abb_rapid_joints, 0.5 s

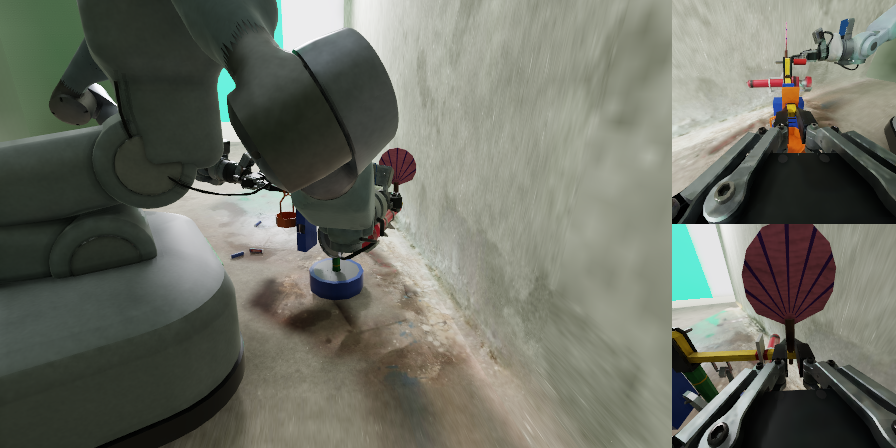R joints -54 36 -32 100 37 25 17, 467 -102 306, 84 53 -13, 53 -84 2, 11. L joints 100 -51 -36 -93 -30 -27 56, 288 197 277, 52 -83 -17, -85 -53 0, 12. Camera -104 -749 558, 49 79 -36, 85 -52 0
T_ROB_R: MoveAbsJ [-54.2,36.2,-31.5,100.1,37.2,25.0,16.6], vmax, fine, tool0;
T_ROB_R: g_MoveTo 11.5;
T_ROB_L: MoveAbsJ [99.9,-51.3,-36.0,-92.9,-30.3,-26.8,56.3], vmax, fine, tool0;
T_ROB_L: g_MoveTo 12.0;

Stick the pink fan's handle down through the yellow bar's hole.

T_ROB_R: MoveAbsJ [-54.2,36.2,-31.5,100.0,37.2,25.1,16.6], vmax, fine, tool0;
T_ROB_R: g_MoveTo 24.8;
T_ROB_L: g_MoveTo 0.0;
